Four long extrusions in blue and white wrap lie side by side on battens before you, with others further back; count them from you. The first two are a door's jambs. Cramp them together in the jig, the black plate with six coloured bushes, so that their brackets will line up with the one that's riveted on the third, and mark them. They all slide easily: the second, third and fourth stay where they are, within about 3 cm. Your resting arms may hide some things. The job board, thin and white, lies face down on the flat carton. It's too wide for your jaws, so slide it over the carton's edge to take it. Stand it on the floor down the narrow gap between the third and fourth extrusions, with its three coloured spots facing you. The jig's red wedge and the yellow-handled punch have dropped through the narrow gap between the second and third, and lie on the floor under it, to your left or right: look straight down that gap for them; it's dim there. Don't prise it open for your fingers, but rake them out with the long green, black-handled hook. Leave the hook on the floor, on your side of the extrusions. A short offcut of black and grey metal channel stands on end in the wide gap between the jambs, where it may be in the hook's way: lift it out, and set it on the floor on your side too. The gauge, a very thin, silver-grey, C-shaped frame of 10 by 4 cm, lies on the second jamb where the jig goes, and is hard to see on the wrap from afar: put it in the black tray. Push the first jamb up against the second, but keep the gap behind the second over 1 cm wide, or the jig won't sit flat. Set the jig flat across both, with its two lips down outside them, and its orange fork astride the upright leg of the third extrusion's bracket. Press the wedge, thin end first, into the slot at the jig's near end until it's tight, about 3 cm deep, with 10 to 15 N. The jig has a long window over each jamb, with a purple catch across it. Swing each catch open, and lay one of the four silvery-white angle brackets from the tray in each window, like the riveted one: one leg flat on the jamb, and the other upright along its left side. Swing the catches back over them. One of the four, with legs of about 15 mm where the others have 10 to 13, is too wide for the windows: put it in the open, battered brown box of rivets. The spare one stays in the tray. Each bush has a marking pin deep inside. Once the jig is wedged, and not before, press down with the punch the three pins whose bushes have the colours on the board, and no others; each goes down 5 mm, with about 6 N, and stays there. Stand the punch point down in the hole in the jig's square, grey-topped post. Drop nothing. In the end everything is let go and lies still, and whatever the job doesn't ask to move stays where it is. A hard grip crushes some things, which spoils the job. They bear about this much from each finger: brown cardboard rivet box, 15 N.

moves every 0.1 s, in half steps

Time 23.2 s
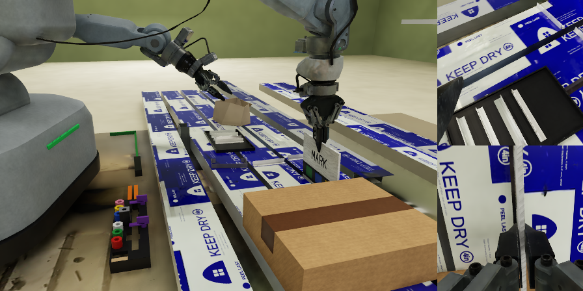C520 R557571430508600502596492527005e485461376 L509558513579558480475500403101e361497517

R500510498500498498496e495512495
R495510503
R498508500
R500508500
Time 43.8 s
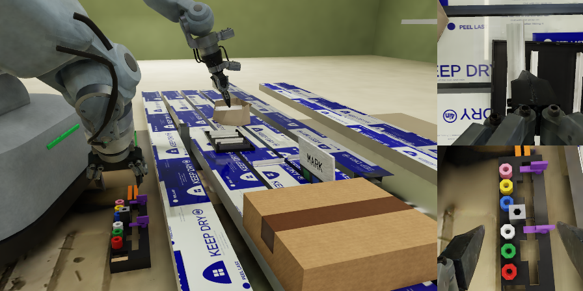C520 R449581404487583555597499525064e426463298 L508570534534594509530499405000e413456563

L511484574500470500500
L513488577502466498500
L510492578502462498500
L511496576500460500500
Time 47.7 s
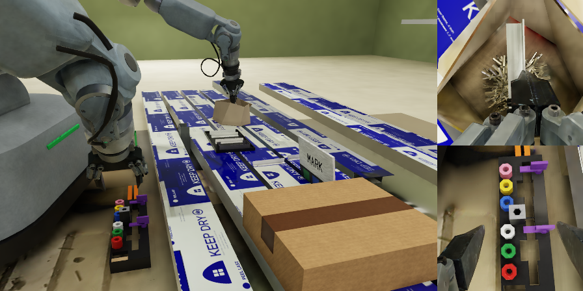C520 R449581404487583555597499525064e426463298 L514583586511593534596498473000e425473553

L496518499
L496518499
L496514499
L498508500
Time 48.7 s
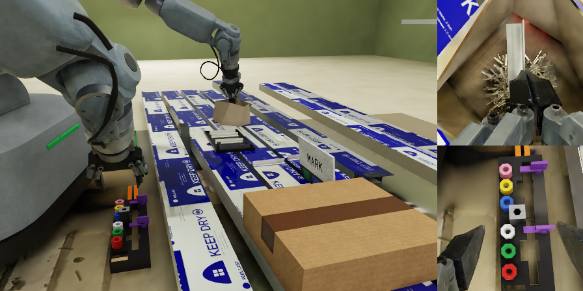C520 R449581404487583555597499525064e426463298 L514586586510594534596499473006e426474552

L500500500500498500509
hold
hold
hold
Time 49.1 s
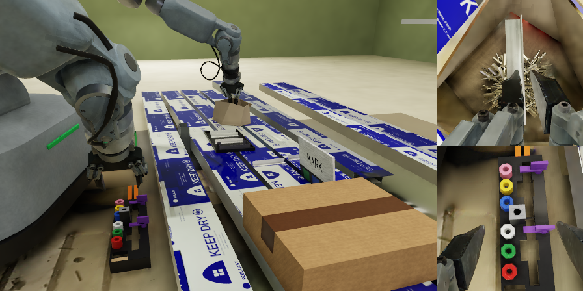C520 R449581404487583555597499525064e426463298 L514586586510594534596499473011e426474552

hold
L498458502
L498414502
L500394500500508498506
L492404487498516500506
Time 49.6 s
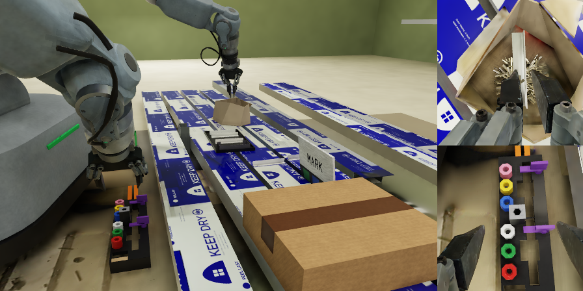C520 R449581404487583555597499525064e426463298 L512571587510594533596500471014e421466557

L468442483496526501516
L455472479493532503513
L439494479495534505521e443446526
L441496479495536505515
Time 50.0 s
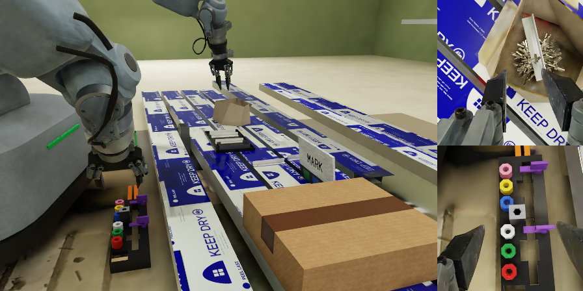C520 R449581404487583555597499525064e426463298 L503565584515595527587500451035e410454564

L441498479493536505522
L442496483493536505515
L442500485495534505521
L448500486497528506515
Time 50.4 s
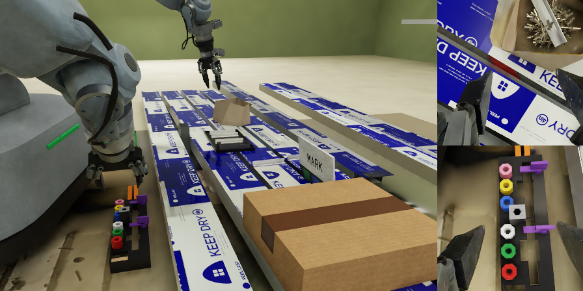C520 R449581404487583555597499525064e426463298 L492563581518596519573500431059e404440567

L457500487497522506509
L475502490497512504500
L481502493498510502513
L481502493498512502513
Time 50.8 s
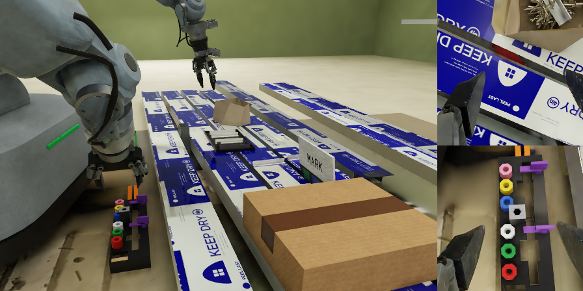C520 R449581404487583555597499525064e426463298 L487563579519597515565499424071e403434567

L476500496500510502509
L481502493498508502500
L483502493498510502500
L483502495500510502500
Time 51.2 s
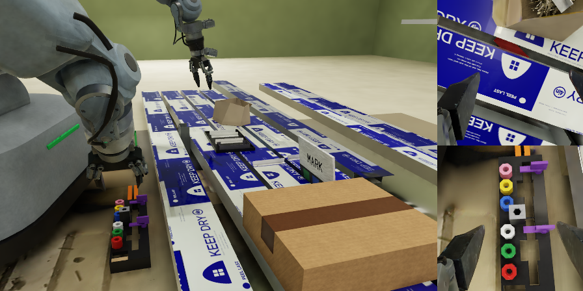C520 R449581404487583555597499525064e426463298 L484563579519597513560499420077e402430567

L481500495500508502500
L487502494
L494502499
hold
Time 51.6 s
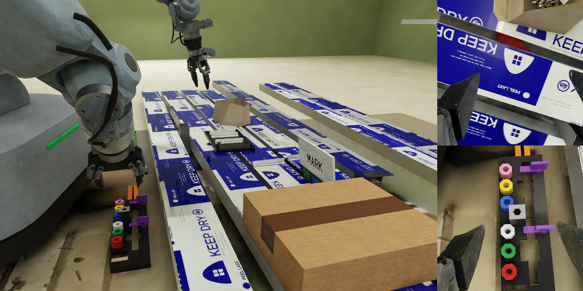C520 R449581404487583555597499525064e426463298 L482563578518597512558499419077e402428567

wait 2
L489512482502506502500e500500500
L467532436506520503500e502500500
L441552370508534503500e502502500
L416554309502542500500e502504500
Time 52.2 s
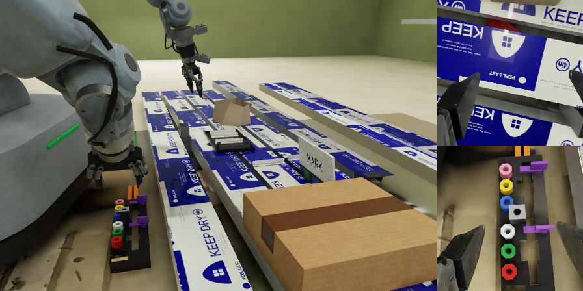C520 R449581404487583555597499525064e426463298 L475569564521597516544505410077e402428567

L410538280494540497500e502504500
L418514295491534495500e502504500
L445498354489522494500e502502500
L470496431492508499500e502500500
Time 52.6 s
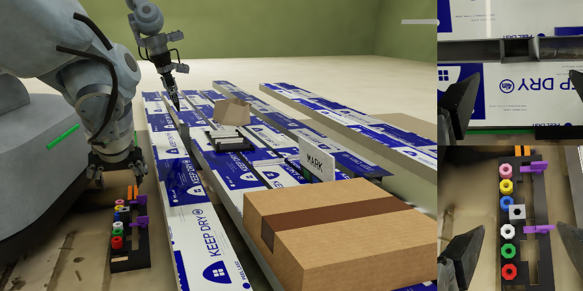C520 R449581404487583555597499525064e426463298 L462572531527596506526499403077e402429567

L492498485
hold
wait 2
L503514505
L507528505
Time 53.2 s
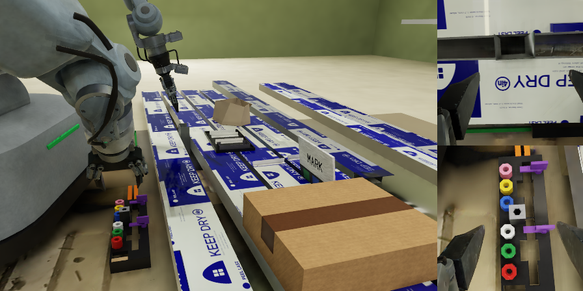C520 R449581404487583555597499525064e426463298 L462573531527596506526499403077e402430567

L511538508
L511538508
L513536510
L515534508
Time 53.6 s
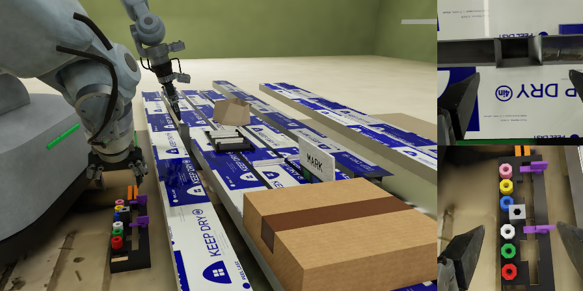C520 R449581404487583555597499525064e426463298 L464581532526596506526499403077e402438567

L515534508
L515534508
L513534506
L513534506
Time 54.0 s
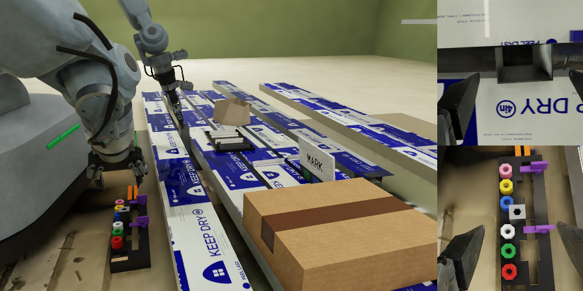C520 R449581404487583555597499525064e426463298 L466588533526596506526499403077e401445566

L512534504
L511532506
L508518503502500500462
L504506503502500500462
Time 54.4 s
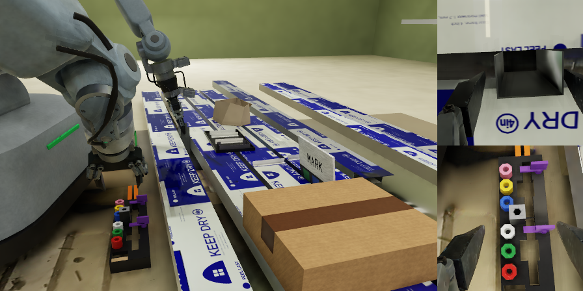C520 R449581404487583555597499525064e426463298 L467593534526596507526500403058e401450565

L504500499500500500472
L504500499498500500491
L504500499498500500491
L502500498500500500490
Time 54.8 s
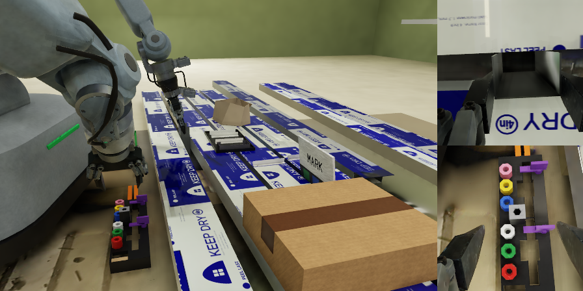C520 R449581404487583555597499525064e426463298 L467593534526596506526499403050e402449565

L502458498
L502418498
L505394497
L503394490
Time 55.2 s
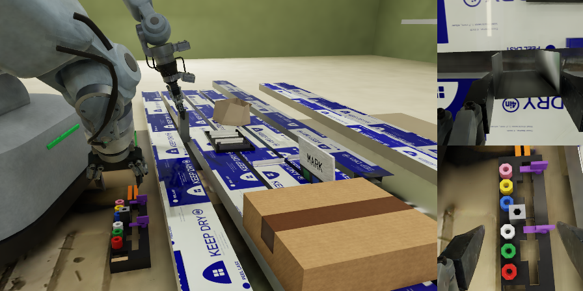C520 R449581404487583555597499525064e426463298 L467577535525597507526500404050e402436567

L505394491
L505394491
L505434493
L505476493
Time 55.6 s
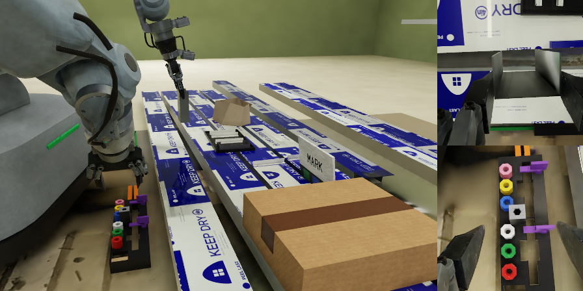C520 R449581404487583555597499525064e426463298 L467561534526596507526500403050e402420567

L501498494
hold
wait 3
L476502511500498498490
L448506522500494498490
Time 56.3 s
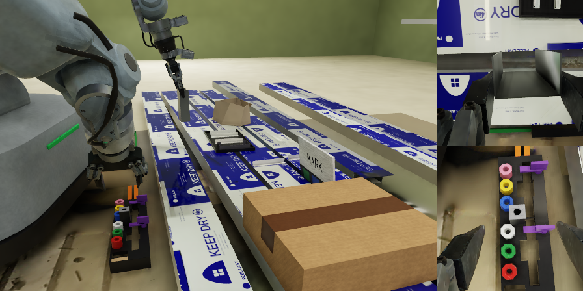C520 R449581404487583555597499525064e426463298 L467561534528596506526499404050e402418567

L421512530501494504490
L421512528499494504490
L425510529500494502490
L421512530501492504490
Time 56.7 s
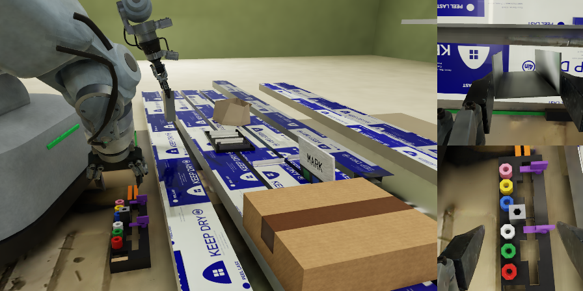C520 R449581404487583555597499525064e426463298 L452563541527596508532499405050e404408565

L421512528501492504490
L423510529500494502490
L423510531500494502490
L420510534501494504490
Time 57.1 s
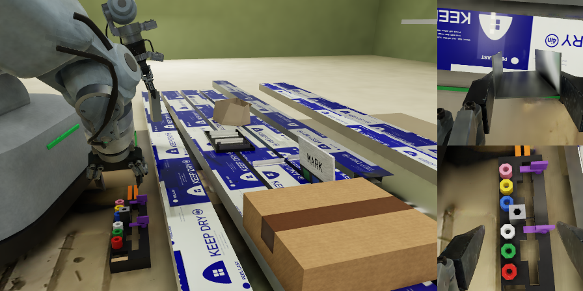C520 R449581404487583555597499525064e426463298 L439564546527596509536498407050e406404563

L422510533501494504490
L424510533502492502490
L424510535502492502490
L422510535501492504490
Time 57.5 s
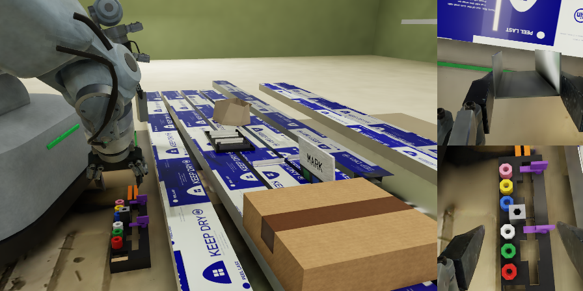C520 R449581404487583555597499525064e426463298 L425566551526596510541498409050e407403563

L422508535501494504490
L422508535502494502490
L422510535502492502490
L420510532500492502490
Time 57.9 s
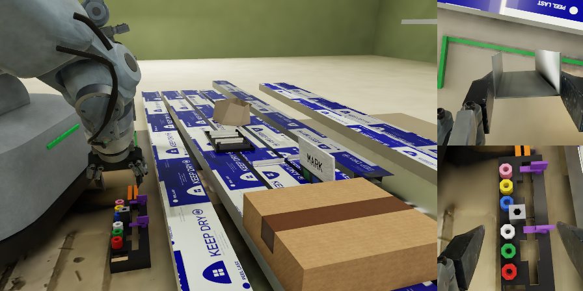C520 R449581404487583555597499525064e426463298 L412567557526596511546498411050e408405564

L422510533500494502490
L420510534501494504490
L422510535501494504490
L422508533502494502490
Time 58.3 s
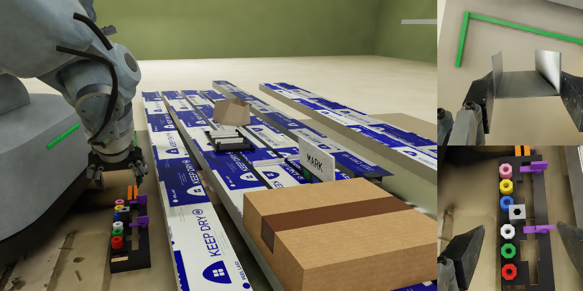C520 R449581404487583555597499525064e426463298 L398569563525596513550498413050e408409565

L422508535502492502490
L420508532499492504490
L424508533502494502490
L424510535502494502490
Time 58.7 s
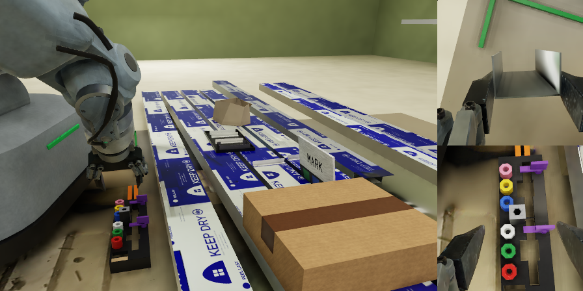C520 R449581404487583555597499525064e426463298 L387570569524596514554498416050e407414566

L423518531
L426522533502496502490
L433534530
L437542529
